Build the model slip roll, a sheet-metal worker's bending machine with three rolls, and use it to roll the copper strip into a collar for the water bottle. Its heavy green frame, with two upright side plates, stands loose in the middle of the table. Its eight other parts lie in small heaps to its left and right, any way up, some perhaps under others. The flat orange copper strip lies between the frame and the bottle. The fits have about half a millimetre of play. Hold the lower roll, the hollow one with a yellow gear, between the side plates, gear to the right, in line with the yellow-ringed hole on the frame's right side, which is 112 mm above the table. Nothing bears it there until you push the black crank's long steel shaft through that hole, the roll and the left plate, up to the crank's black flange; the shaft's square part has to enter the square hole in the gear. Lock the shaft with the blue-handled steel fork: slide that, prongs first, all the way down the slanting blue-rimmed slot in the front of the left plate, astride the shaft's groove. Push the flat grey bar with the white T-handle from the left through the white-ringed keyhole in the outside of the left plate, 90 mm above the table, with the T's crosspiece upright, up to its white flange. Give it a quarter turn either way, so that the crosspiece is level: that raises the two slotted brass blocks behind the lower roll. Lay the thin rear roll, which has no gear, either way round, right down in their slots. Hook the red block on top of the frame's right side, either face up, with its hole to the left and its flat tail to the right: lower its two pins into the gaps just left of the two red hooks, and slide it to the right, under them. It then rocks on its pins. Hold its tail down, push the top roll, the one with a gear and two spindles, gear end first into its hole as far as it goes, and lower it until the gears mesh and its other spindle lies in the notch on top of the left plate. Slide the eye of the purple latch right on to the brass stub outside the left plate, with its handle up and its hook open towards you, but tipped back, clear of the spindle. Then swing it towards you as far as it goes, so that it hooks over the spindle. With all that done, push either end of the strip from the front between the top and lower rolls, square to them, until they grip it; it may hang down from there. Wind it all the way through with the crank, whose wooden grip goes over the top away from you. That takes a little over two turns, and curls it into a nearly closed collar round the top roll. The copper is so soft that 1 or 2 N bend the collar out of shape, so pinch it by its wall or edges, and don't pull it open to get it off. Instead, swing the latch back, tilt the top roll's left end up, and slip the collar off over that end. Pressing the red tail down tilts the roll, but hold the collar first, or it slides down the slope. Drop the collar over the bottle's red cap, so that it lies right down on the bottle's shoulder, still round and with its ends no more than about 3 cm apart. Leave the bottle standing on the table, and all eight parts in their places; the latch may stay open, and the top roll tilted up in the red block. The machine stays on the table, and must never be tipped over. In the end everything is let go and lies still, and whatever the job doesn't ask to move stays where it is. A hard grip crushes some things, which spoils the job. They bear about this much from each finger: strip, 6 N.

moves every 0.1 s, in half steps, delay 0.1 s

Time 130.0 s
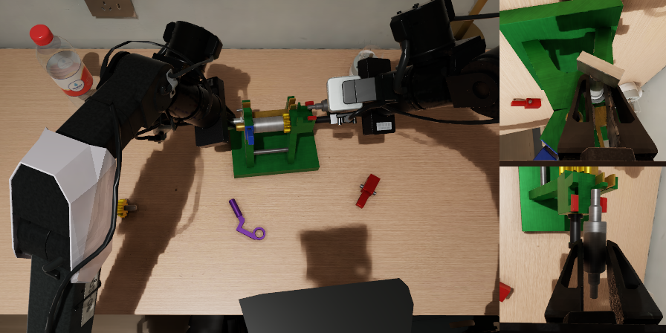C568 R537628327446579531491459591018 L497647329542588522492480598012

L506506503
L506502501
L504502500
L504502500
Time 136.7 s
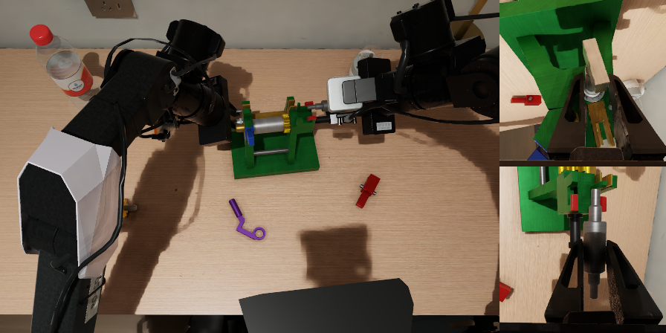C568 R537628327446579531491458591018 L499647330544587522492479597020

L494504497
L494502499508498505500
L494500499513498505500
L496492498524498505500
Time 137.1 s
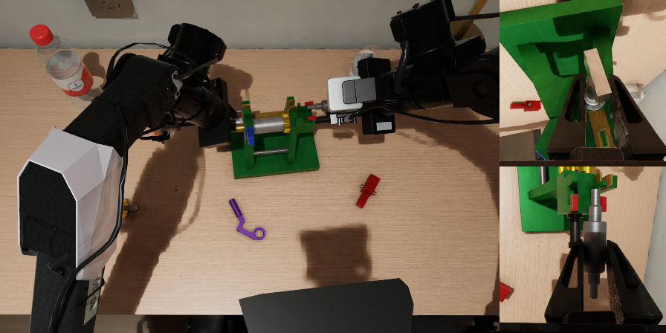C568 R537628327446579531491458591018 L498649330541588524492477597020

L496484500534496504500
L494482495538498506500
L495480493538498506500
L494478495540498504500
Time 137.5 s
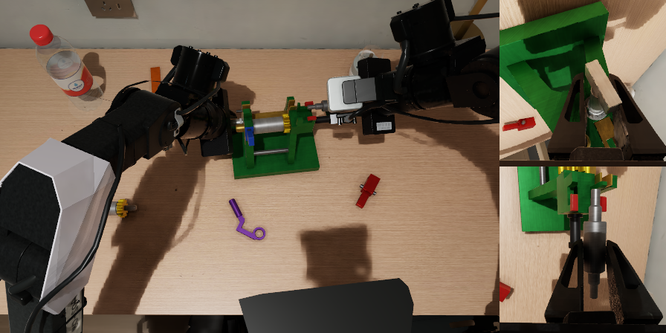C568 R537628327446579531491458591018 L497650331536583543491457590020

L494482495540498506500
L495484493538498506500
L497488494538498506500
L495490493538496506500
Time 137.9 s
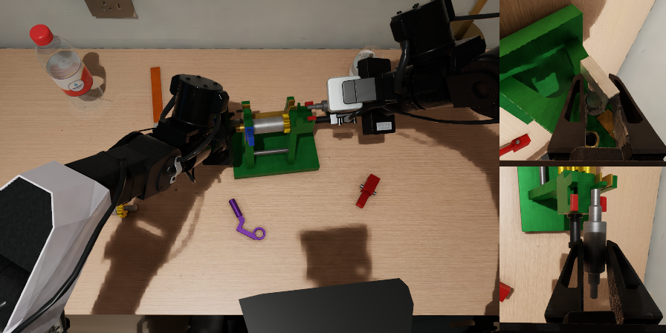C568 R537628327446579531491458591018 L496648331532570564492435575020

L495494491535496508500
L495496491535498508500
L497500494535498508500
L497502494533498508500
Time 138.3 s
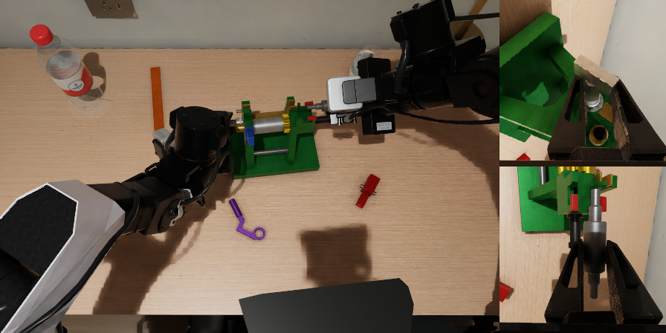C568 R537628327446579531491458591018 L495646331527552581494417555020

L496504496531496507500
L496510500526496505500
L498512502520498504500
L498512502510498503500
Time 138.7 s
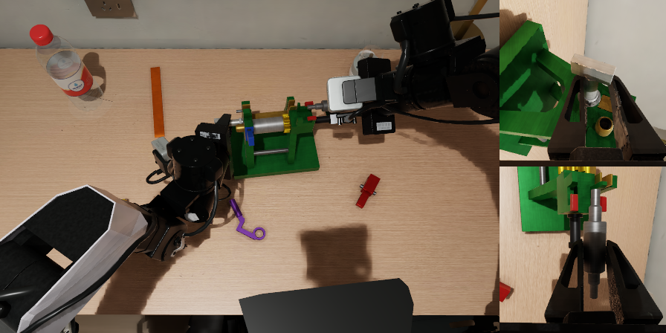C568 R537628327446579531491458591018 L495645330524535591496407537020

L498510502
L498510502
L498510502
L498510502498500502479
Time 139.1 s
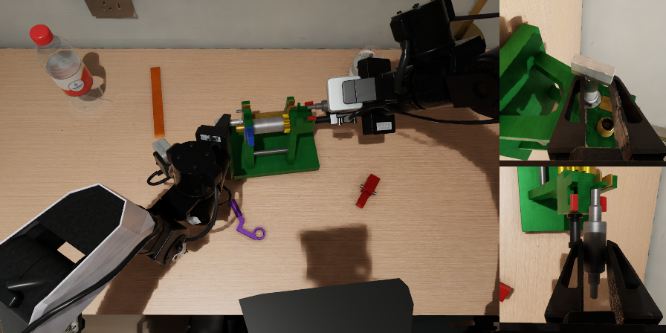C568 R537628327446579531491458591018 L495645330523532592496406534020

L498508502498500502479
L500502502500498500489
L500502502500500500489
L498502502500500500489
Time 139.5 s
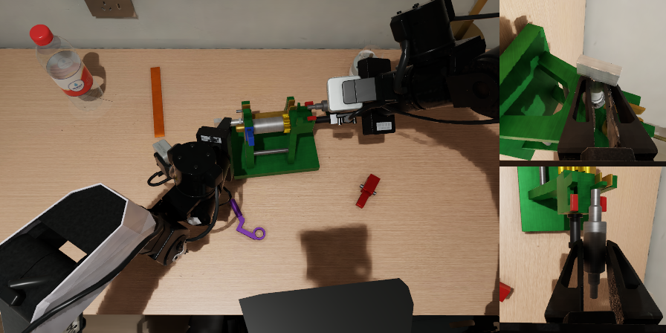C568 R537628327446579531491458591018 L495646330524533591497406534012

L504500500
L510498499500504498490
L516498498500506498490
L518500498500506498490
L516500498
L520500498
L526500499
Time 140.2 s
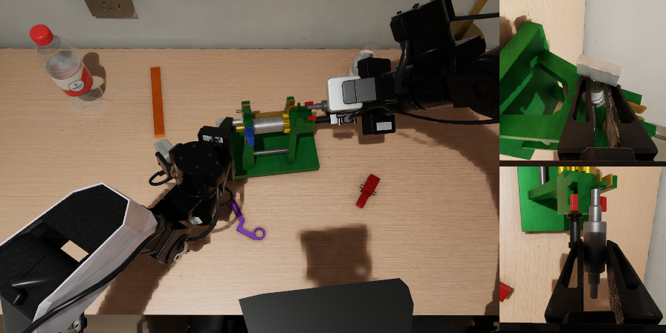C568 R537628327446579531491458591018 L496646330524533591497406534012

L526500499
L524500497500506498490
L524500497500508498490
L524500497500508496490
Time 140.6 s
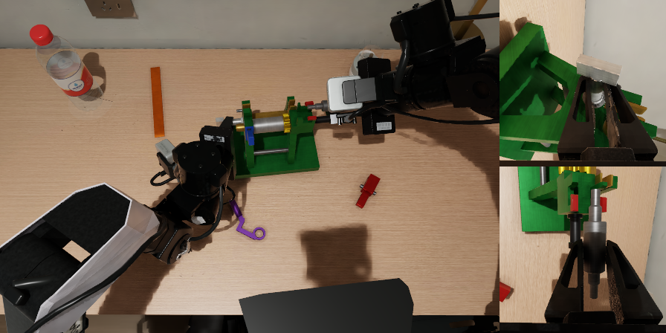C568 R537628327446579531491458591018 L496646330522533592497406534012

L524500497500508496490
L525500495500508498490
L525500495500508498490
L524500497500508496490
L524500497500508496490
L514498498492506497490
L506498499486502497490
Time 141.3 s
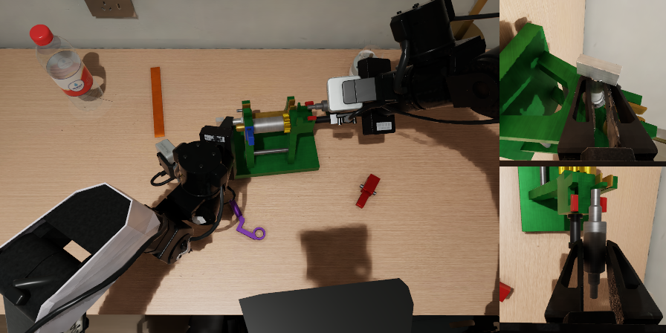C568 R537628327446579531491458591018 L496646330521533592497406535012

L506496497472502495490
L506496497464504494490
L506496497458506494490
L506498497458504494490
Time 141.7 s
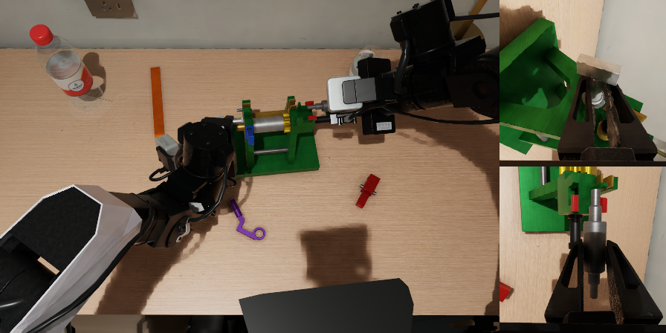C568 R537628327446579531491458591018 L496646331522549584495414552011

L506498497456504493490
L506500499456504495490
L504500498458502496490
L504502498458502496490
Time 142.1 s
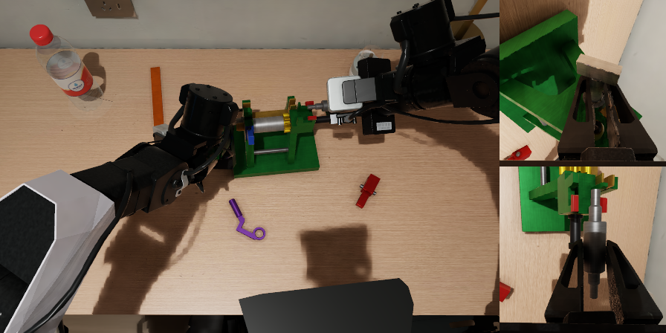C568 R537628327446579531491458591018 L496647330524574563493436577011

L506502499460502496490
L506502501460502496490
L506502501468502497490
L504502500474500495490
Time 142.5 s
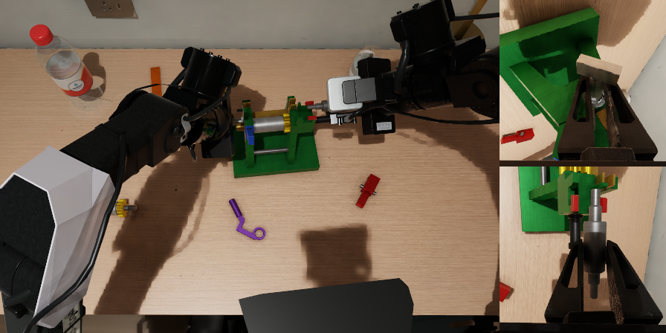C568 R537628327446579531491458591018 L496647330526586544492456589011

L504504498486500497514
L504504500494500497512
L504502498498502500509
L502502496
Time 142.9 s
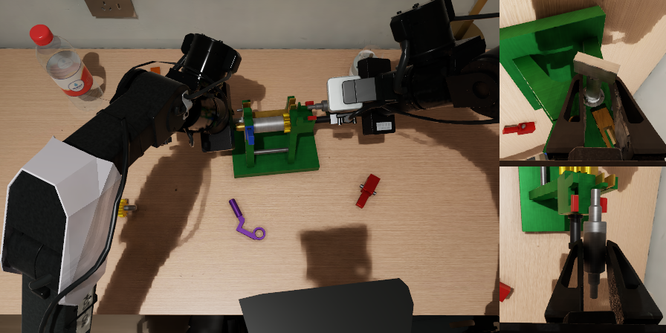C568 R537628327446579531491458591018 L496647330528588538492463592022

L503504494
L503504494
L498502496506500501500
L496498500516502500500
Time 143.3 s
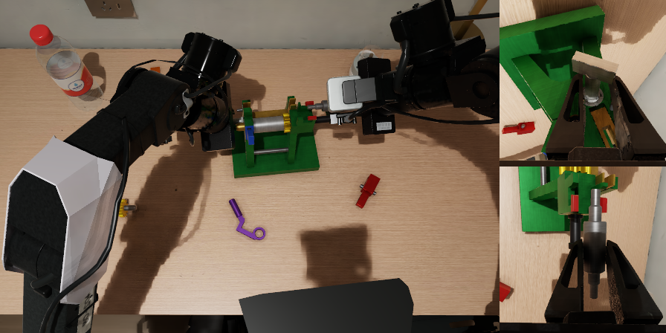C568 R537628327446579531491458591018 L496647330528588538492463592022

L496492496526504499500
L496474498537504496500
L498470496541504494500
L501470494541506494500
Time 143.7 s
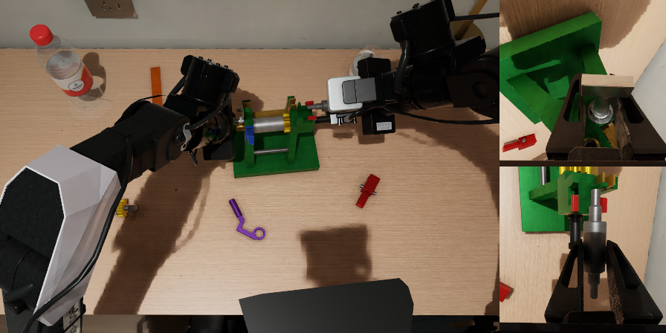C568 R537628327446579531491458591018 L497651331529581551494448585022

L501472494543506494500
L501474494543504494500
L501478492539504494500
L501480492539506494500
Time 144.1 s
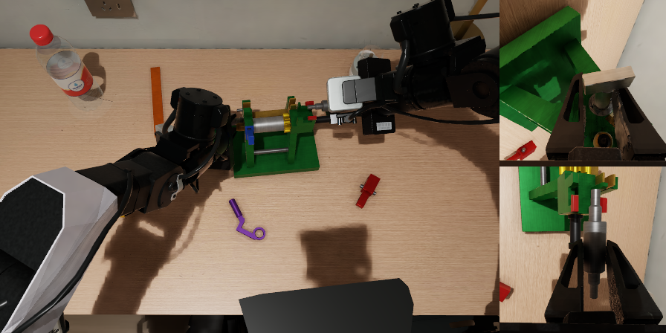C568 R537628327446579531491458591018 L497649331533564570495427569022

L501484494531504495500
L499488494523502496500
L500490496512502499500
L498494498
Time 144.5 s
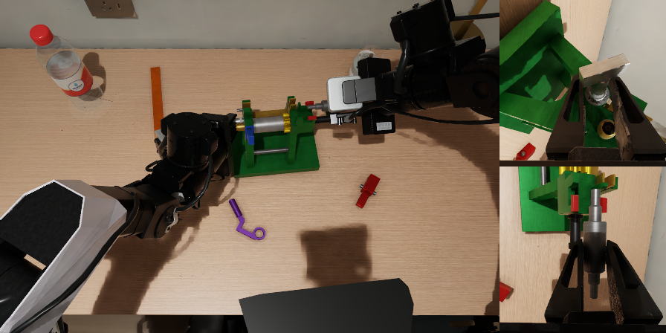C568 R537628327446579531491458591018 L497647330537549579495416554022

L500492500
L500492500
L500492500502500500478
L500492500502500500478
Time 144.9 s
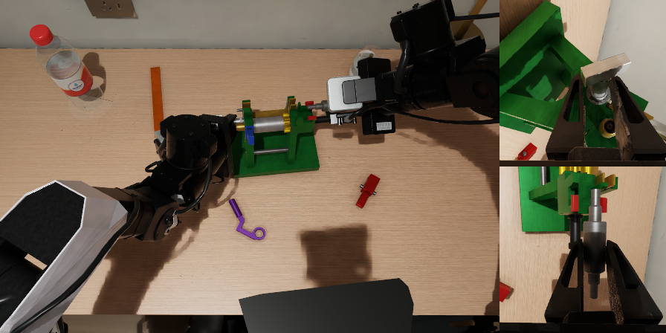C568 R537628327446579531491458591018 L497647331537547580495415553012

L500496498500500500489
L500498498500500500489
L500498498500500500489
L502498498492500499490
L504496496484502496490
L504498498474502495490
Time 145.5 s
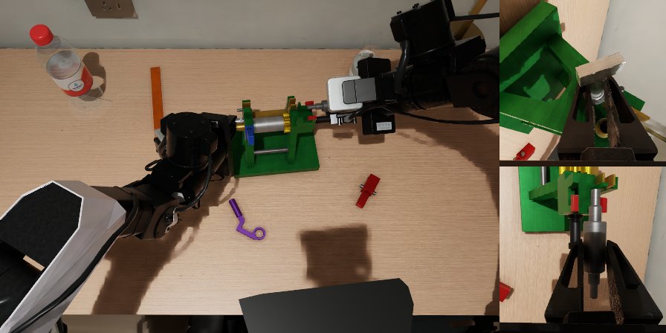C568 R537628327446579531491458591018 L497647331537550579495417555012

L502498498466502494490
L502500498460502496490
L500500498458502496490
L502502500458502496490
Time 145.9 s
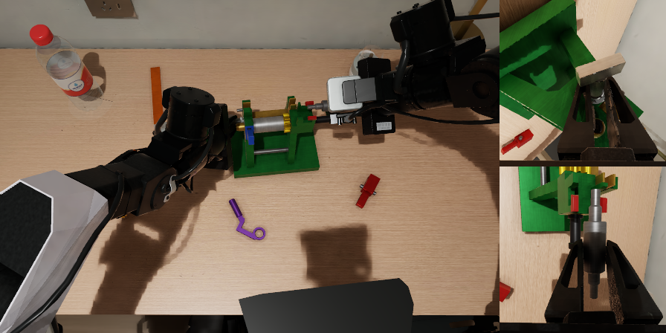C568 R537628327446579531491458591018 L497647330538566565493432573012

L502502500458502496490
L502502500458500496490
L502504500458500496490
L502504500458502496490
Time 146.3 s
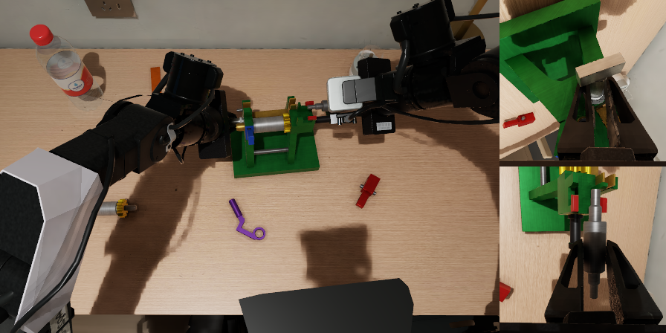C568 R537628327446579531491458591018 L497647330540581544492456589012

L502504500458502496490
L502504500466500496490
L502504502474500497490
L502504502486500499490
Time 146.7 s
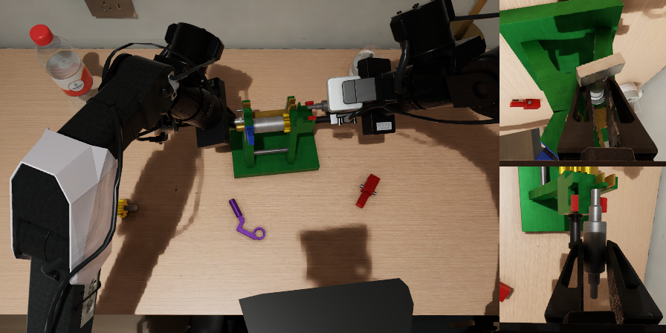C568 R537628327446579531491458591018 L497647329542588523491479597012

L502504502
L502502502
hold
hold
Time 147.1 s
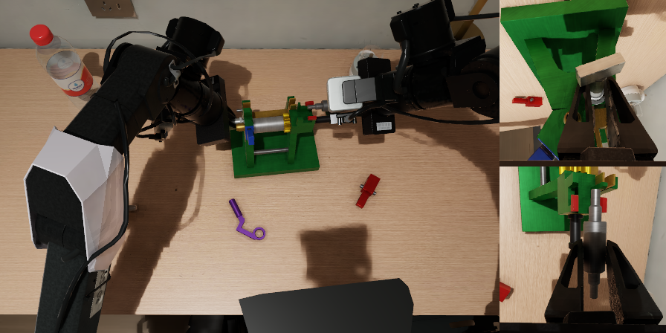C568 R537628327446579531491458591018 L497647329542589519491483598012

L506498501506502499490
L508498499512502499490
L504498498520500502490
L504494498524500503490
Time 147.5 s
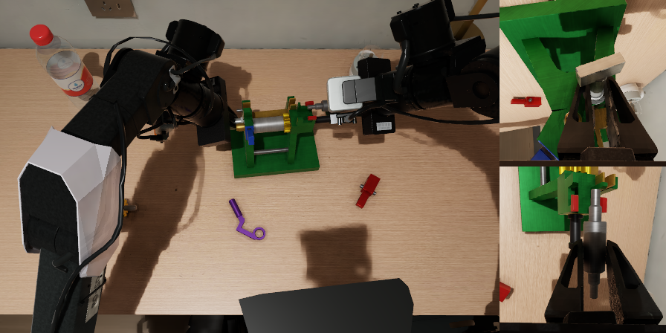C568 R537628327446579531491458591018 L498647329542588523491479597012

L504494498522502502490
L504494498518502502490
L502496498510500501490
L504496498
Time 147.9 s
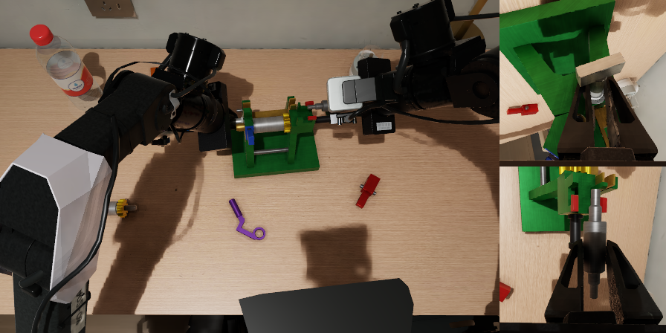C568 R537628327446579531491458591018 L498647330541585533492467594012

L504498498
L504500498
L504500498
hold
hold
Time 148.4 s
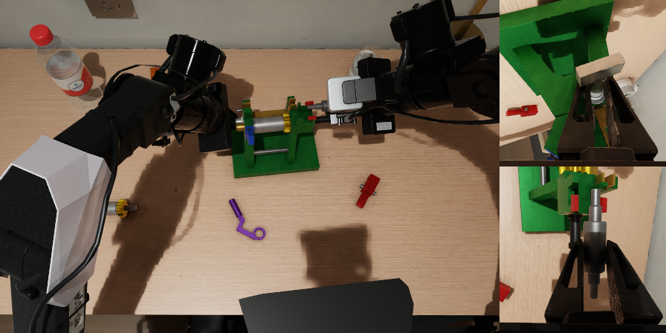C568 R537628327446579531491458591018 L498647330541585534492466594012

hold
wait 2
R486488502 L502500498500502500517
R471476505 L502500498500502500517
R453466507 L491482493500500500514
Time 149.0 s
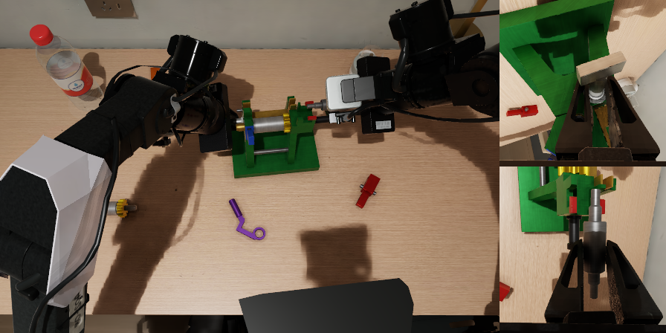C568 R536626327447579531491458590018 L498647329541585534492467594019

R443464508 L475462493
R430484511 L450462483500498502509
R424504514500500500490 L428468476496498502509
R434526511 L415484471494496503514
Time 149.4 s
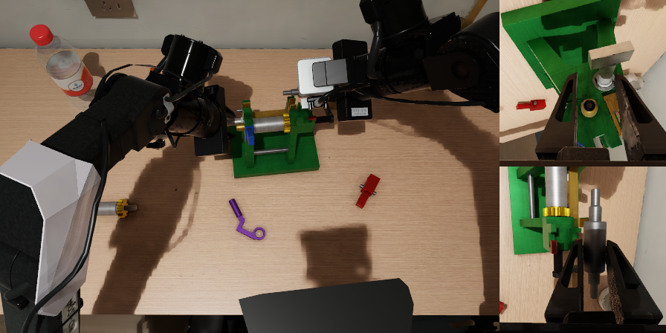C568 R525621329446578532492457590018 L495645325541586531495468595033

R445534506 L415494469492496503509
R455536505 L417498465492496503505
R471518505 L442494482496496504500
R482516502 L442494482496496504509
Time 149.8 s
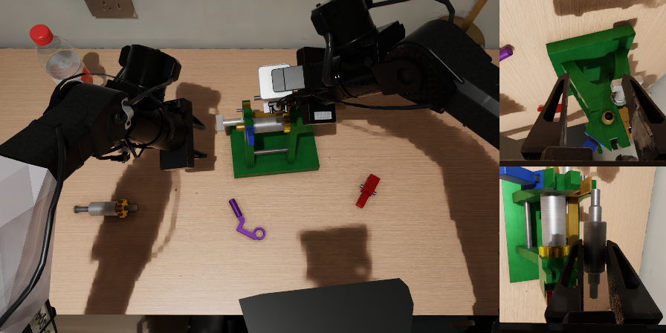C568 R515627330447579531491459591018 L483646319539589524496475597043

R488516503 L434500475494498503509
R484520502 L417506467489496505506
R490518499 L440500480496496504500
R496512500 L442500482496496504509
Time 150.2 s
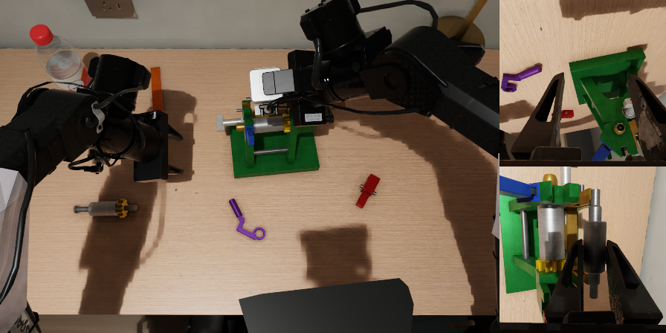C568 R512629331446578532491458590018 L473647313538591519497481598052

R500506500 L434502475494498503509
L419508467489496505505
L440502480494494503500
L442502480494494503509
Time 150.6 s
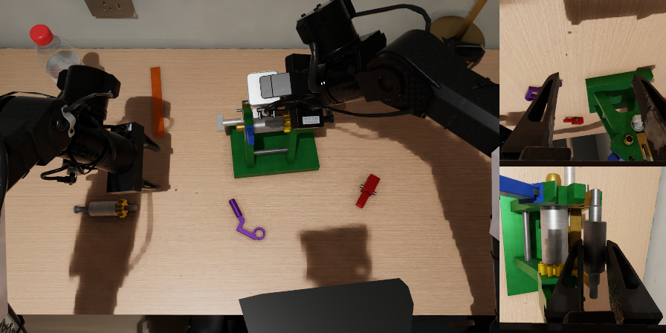C568 R512631331447579531491458590018 L463650308536592513498486599060

L434504473494498503509
L419508465489498505506
L442504478494496503500
L448502480496494504500
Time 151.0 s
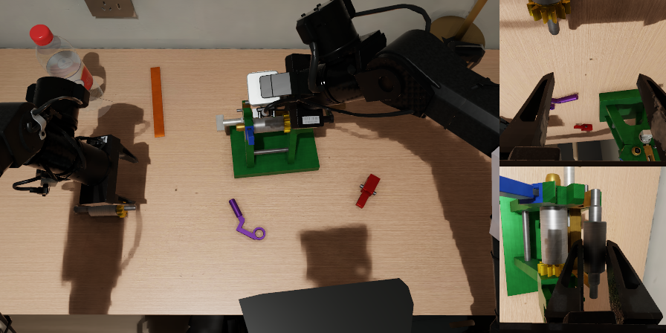C568 R512631331447579531491458590018 L452652303534594507500492600069

L448504476494498503500
L442504476494496503500
L450504481496496504500
L461502486496496504500
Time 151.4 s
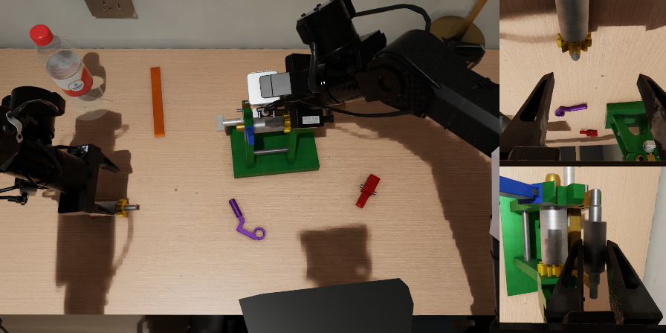C568 R512631331447579531491458590018 L445653299533594504501496600069

L467500488496496502500
L471502491
L471502491498496504500
L475504491
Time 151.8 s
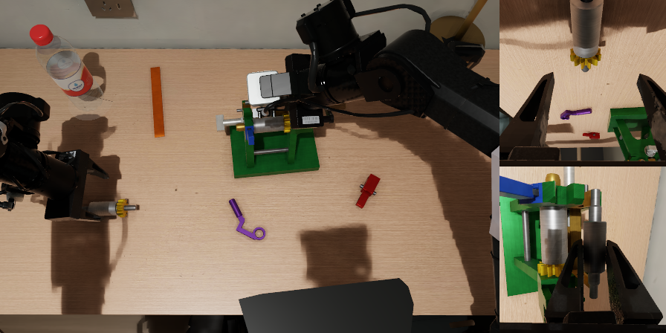C568 R512631331447579531491458591018 L440653297533594502501498600069

L477504491496498502500
L475502491
L475502491
L480502496
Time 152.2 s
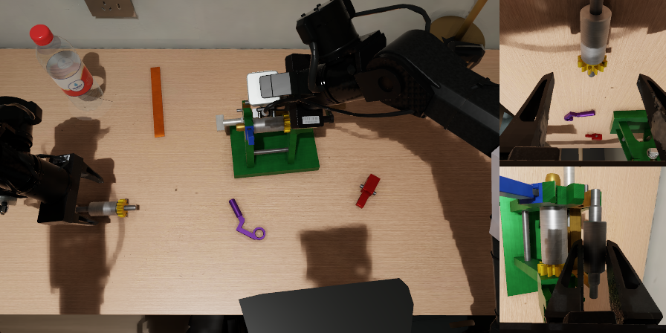C568 R512631331447579531491458591018 L437654295533595501501499600069

L486502499
L490502499
L490502499
L492502499
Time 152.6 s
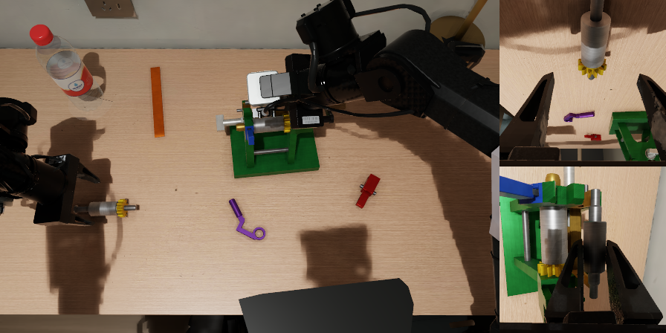C568 R512631331447579531491458591018 L437654295532595501500499600069

L494502497
hold
hold
hold
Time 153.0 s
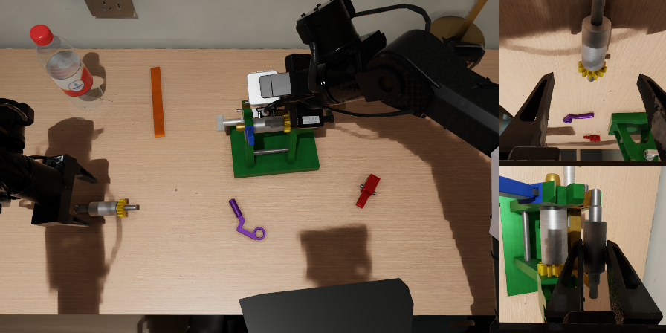C568 R512631331447579531491458591018 L436654295532595501500499600069

hold
R498506498
R498512498
R500514498
R500512496
R502510498
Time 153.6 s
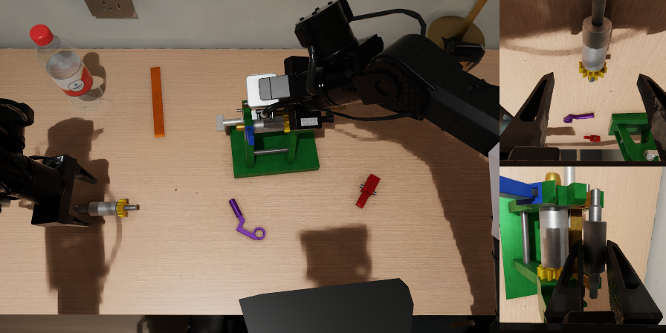C568 R512633331447579531491458590018 L436654295532595501500499600069

R502508498
R502512498
R502514498
R500514498
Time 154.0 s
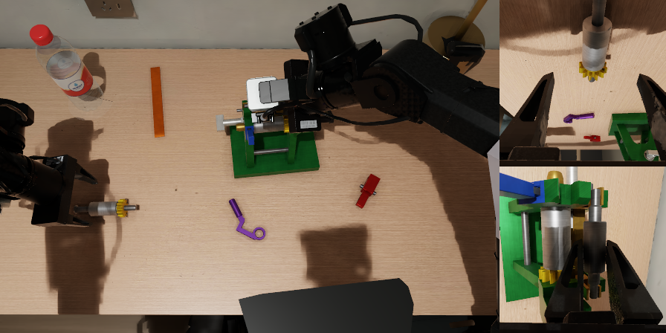C568 R512634331447578531491458590018 L436654295532595501500499600069

R502510500
R502504498
hold
hold
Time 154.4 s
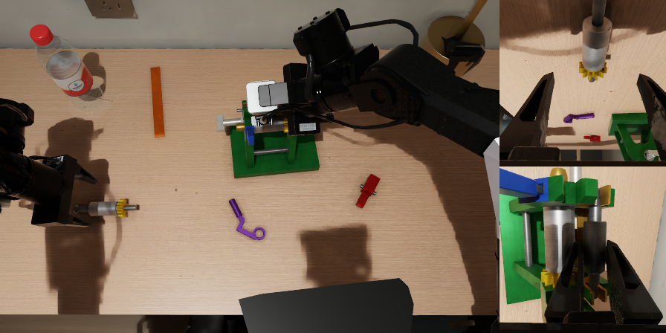C568 R512636331447579531491458590018 L436654295532595501500499600069

R502500500500500500514 L506520503498500502471
R502500500500500500505 L514540503498502504471
R513482493 L518548502498502502483
R524470482 L520544498
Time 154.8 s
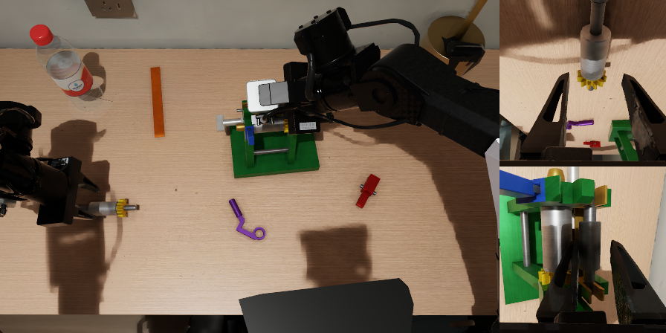C568 R512635331447578532492458590024 L436658295530595501500499600043

R535460474501496488507 L516538498
R538460466504490478507 L516536500
R538466460505484470512 L510522499
R535468453506480466508 L506510499
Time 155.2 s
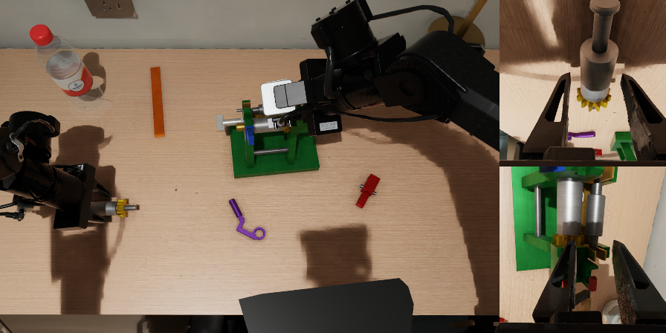C568 R520628326454583531484458589030 L439665295530595500500500600042

R535476453508480465512
R533480455508480467508
R533494453506480464512 L502502502500500500460
R533500453506482464508 L502502500500500500460
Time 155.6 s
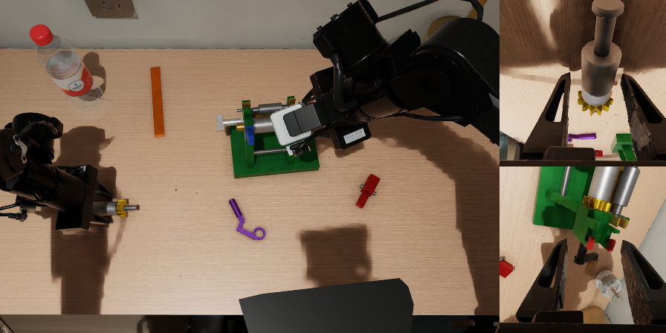C568 R528624318471591531463459583044 L439665295531595500500500600035

R533512451506480464512 L502502500500500500472
R535518451506480464508 L502500500500500500476
R538532450504480462505 L502500500500500500475
R537544452504480462500 L502500500500500500475
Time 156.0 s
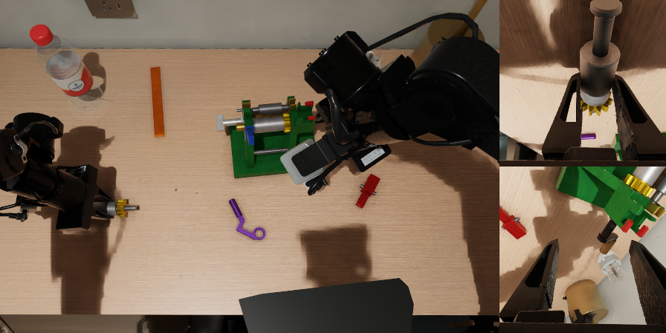C568 R535625310490594534444466576057 L439665295531595500500500600025

R535554453504480464500
R535560453504480464500
R524544464503486476500
R524546466502488478500
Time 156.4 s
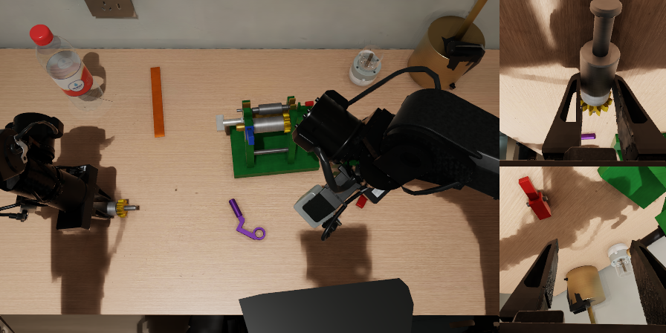C568 R542635303507593537429478567058 L439665295531595500500500600025

R527552469505486474500
R526554467501486474500
R521552470501488476500
R519546474502488480500
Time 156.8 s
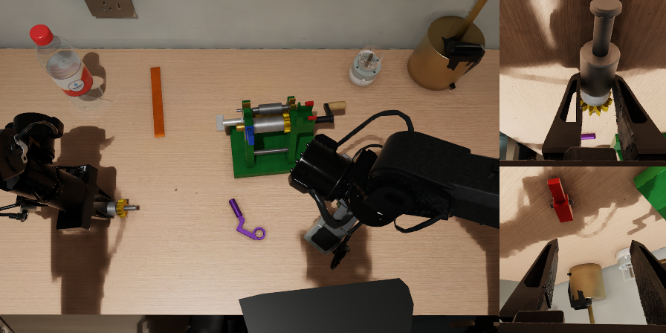C568 R547643298518589541422487562058 L439665295531595500500500600025

R517544476502488482500
R516536480502490484500
R510526485499494488500
R507522487499494490500
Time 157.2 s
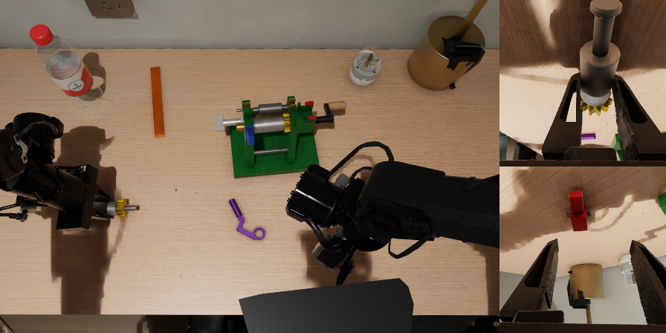C568 R550650294524587544418494557058 L439665295531595500500500600025

R505520488501496492500
R507520489501496492500
R505518490501494492500
R505516490501494492500
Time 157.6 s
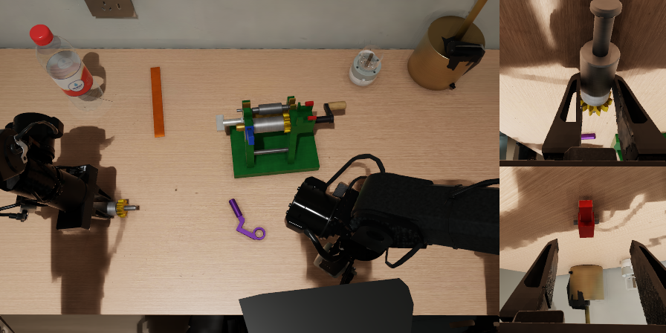C568 R551653293527585545417497555058 L439665295531595500500500600025

R505516490501496492500
R505514490499496494500
R503510494
R500506496
